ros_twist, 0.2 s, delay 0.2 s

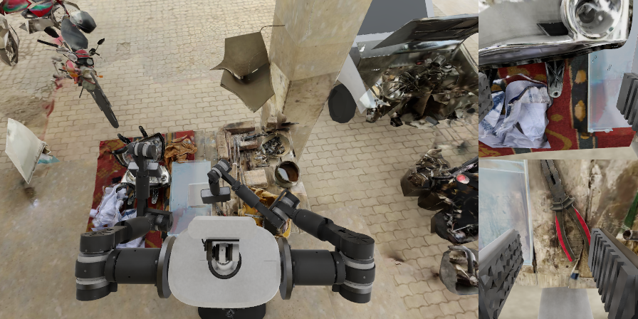R 368 74 141, -9 -1 -100, 15 -99 0, 41. L 476 433 216, -3 2 -100, -1 -100 -2, 80. Camera -110 -32 1383, 52 -1 -85, 1 -100 1

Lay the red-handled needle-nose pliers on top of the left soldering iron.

right_twist: {linear: {x: 0.011, y: 0.009, z: -0.059}, angular: {x: 0.02, y: -0.04, z: 0.23}}
right_gripper: {position: 0.042}
left_twist: {linear: {x: 0.000, y: 0.000, z: 0.000}, angular: {x: 0.00, y: 0.00, z: 0.00}}
left_gripper: {position: 0.080}
